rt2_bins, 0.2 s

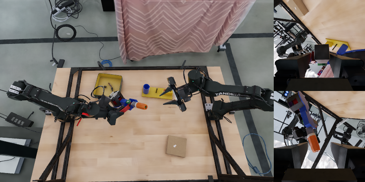R 28 -116 234, -30 92 -25, -81 -39 -45, 44. L -26 111 197, 17 -86 -48, 62 47 -63, 40. Camera -299 27 1019, 43 -1 -90, -2 -100 0

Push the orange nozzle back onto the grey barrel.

0 153 110 128 101 111 74 110 144 137 141 139 66 114 255
